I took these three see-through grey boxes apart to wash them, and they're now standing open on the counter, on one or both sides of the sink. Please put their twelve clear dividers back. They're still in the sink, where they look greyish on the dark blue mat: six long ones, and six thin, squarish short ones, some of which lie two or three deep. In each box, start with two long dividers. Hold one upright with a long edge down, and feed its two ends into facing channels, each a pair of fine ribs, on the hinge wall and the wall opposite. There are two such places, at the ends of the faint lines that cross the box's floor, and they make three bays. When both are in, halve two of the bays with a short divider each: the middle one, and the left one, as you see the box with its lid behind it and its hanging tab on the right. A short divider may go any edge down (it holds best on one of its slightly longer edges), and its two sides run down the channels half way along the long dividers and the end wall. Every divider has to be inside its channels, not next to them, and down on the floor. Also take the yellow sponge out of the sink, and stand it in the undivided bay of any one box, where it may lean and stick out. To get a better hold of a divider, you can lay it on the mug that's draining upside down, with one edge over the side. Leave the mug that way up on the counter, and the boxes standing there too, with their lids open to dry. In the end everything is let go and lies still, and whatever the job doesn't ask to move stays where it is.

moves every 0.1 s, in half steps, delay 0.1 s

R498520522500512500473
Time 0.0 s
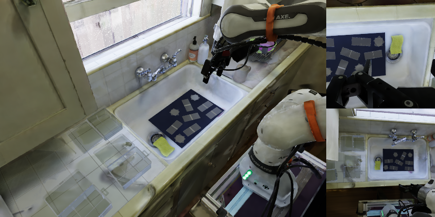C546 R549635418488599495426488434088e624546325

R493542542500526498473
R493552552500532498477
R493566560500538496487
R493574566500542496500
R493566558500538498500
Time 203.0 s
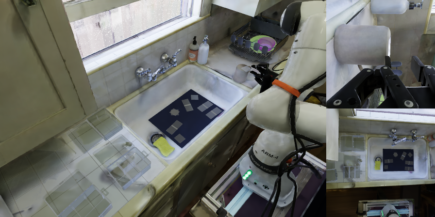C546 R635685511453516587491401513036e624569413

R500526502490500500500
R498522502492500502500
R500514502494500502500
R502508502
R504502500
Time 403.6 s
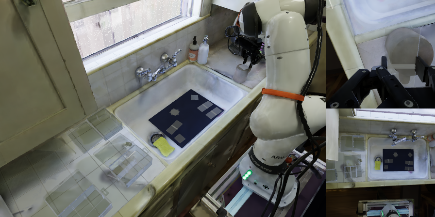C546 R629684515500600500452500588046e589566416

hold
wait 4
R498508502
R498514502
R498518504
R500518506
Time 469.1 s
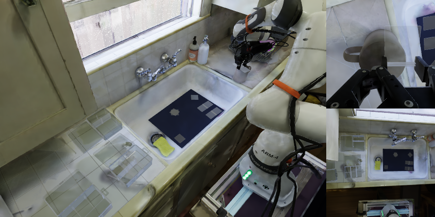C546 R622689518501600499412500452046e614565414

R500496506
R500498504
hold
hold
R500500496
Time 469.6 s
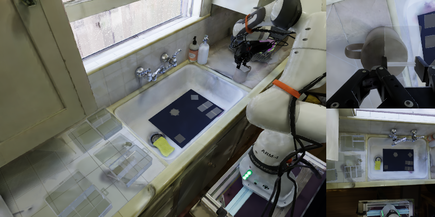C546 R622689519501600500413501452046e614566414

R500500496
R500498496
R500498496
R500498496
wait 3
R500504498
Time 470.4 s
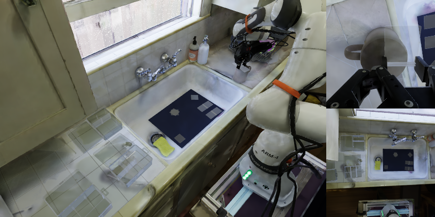C546 R622689519501600499412500452046e614566415

R500508498
R500508498
R500508500
R500506500502500500515
R500506500502500500515
R500504500502500500515
R500504500502500500508
R500504500
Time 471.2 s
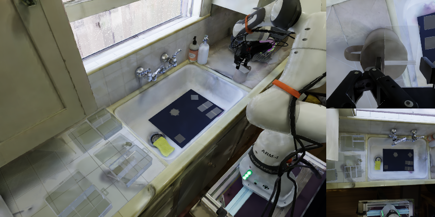C546 R622689519501600499412500452061e614566415

R500504500
R500504502
hold
hold
hold
hold
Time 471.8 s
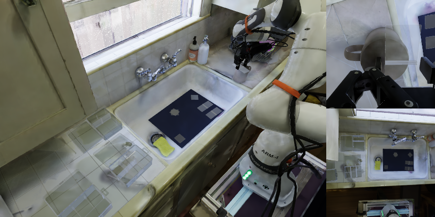C546 R622690519501600500412500452061e614567415

R498482496
R498466496
R488448492
R478432486
R467434477502500492500
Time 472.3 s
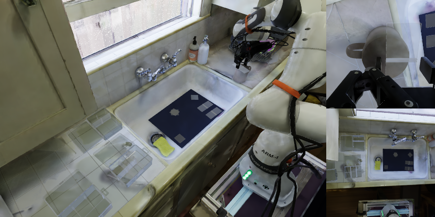C546 R622687520501600502413502451061e612565414

R455442469504500484500
R449462465511502472500
R449478467519502462500
R453488467523502457500
R455492467523500457500
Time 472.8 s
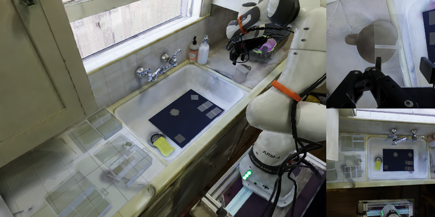C546 R614681519519598510415521452061e604559409

R459490469523502457500
R463488471525502457500
R469488477527502457500
R472490479527502457500
R480494484527502457475
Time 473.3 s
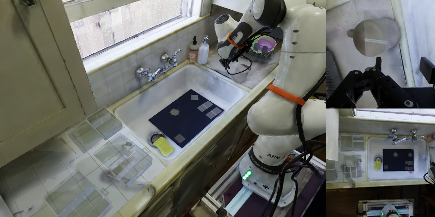C546 R606682516543587524425549457061e593556407

R488496486525504455475
R498500492525506453480
R502506498525506451490
R508512504527504451500
R512516508527504451500
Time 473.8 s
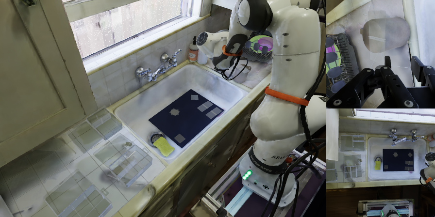C546 R602683513565567537442574467036e581558407

R514516512527504451500
R514514518527504453500
R511510524525502457500
R511506526523502461500
R511500526519502466500
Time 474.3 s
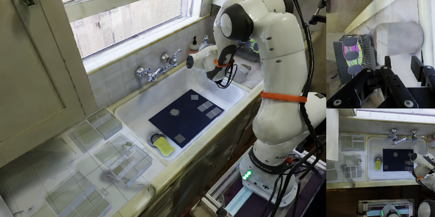C546 R604688512581539545467592480036e570567412

R513496526517502472500
R513492524515502476500
R513490522512502478500
R515490522510502482500
R517490522510502484500
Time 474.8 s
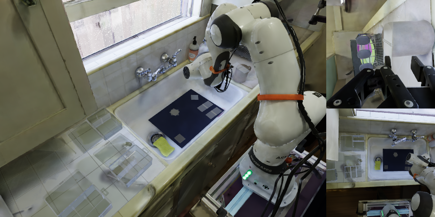C546 R606688514584526547478597487036e565574415

R521492522508502488500
R525492523506502490500
R520492520504502492500
R518492518502502494500
R516494518
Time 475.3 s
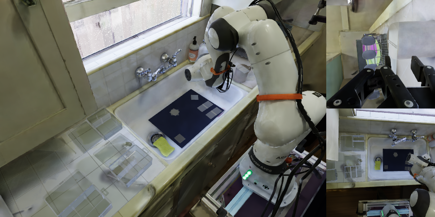C546 R609688516585521548482598489036e564576416

R516494518
R518496518
R520498518
R518500518
R514502516
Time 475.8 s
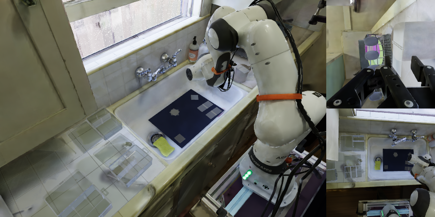C546 R612686518586519548483598490036e564577416

R510502514
R506504514
R504504512
R504504512
R502504508
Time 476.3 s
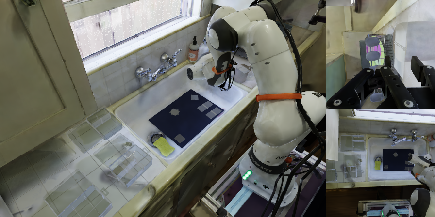C546 R613686519586519548483598491036e565577417

R500504504
hold
hold
hold
R500496498
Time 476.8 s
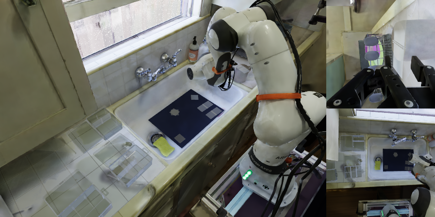C546 R613687520586519547483598490036e565578418

R502496498
R502496498
R502496498
R500496498
R500496498
R500496498
R500496498
R500496498
R500496498
R500496498
R500496498
R500496498
R500498496
R500498496
R500500496
R500500496
R506498498
R510498502
R516498504
R518498506
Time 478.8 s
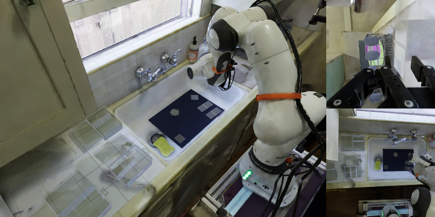C546 R614687520586519547483598490036e566578418

R520498510
R520496512
R514498512
R508500512
R504502512
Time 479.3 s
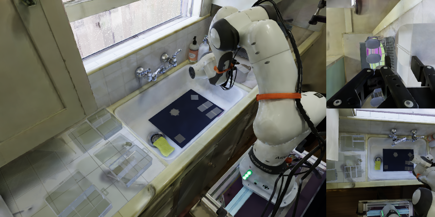C546 R617686520587519546484598490036e567578418

R502502510
R500502510
R500502510
R500502510
R500502510
R500502506
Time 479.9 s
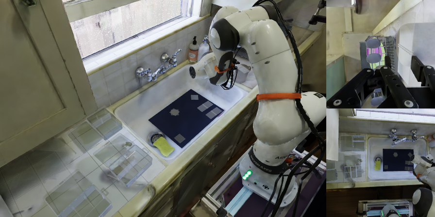C546 R617686521586519547484598490036e567578418

R500502504
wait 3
R498504500
R496504502
R496504502
R496504502
R498504500
R498504500
R498504500
hold
hold
